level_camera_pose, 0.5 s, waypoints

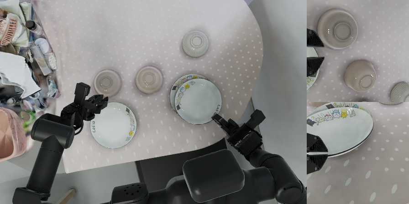R 271 1463 -18, -35 85 38, 58 52 -63, 5. L -208 1398 63, 41 84 36, 88 -26 -39, 20. Camera 1540, 0 100 4, 100 0 0
R568866246465585538558552437005 L448850266541584536588474461020

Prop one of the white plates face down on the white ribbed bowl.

R567868246465586538559551437016 L446843257540582541592465481019
